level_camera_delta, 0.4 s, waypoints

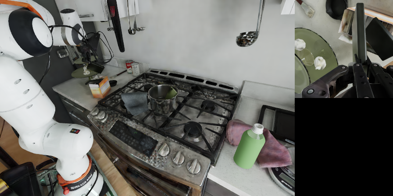R -431 316 955, -12 91 39, -1 39 -92, 8. Camera 583, -6 56 83, 99 10 0

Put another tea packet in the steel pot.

R625476432502534515501
